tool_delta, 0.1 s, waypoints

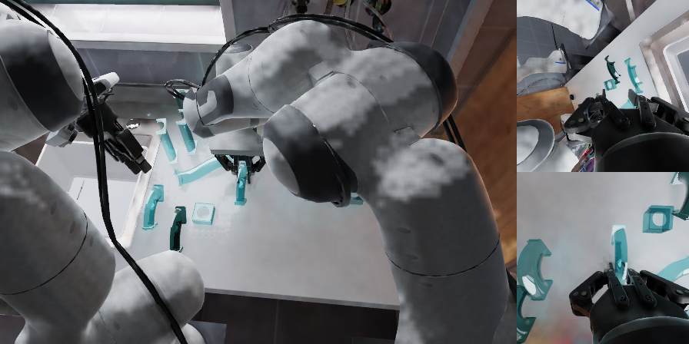R -90 893 548, -3 95 -30, -100 0 9, 23. L -306 759 498, 52 74 -43, -63 67 39, 55. Camera 1117, -5 84 53, 100 6 0

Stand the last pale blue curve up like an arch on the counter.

R496502503499498500516 L500500500500500500501
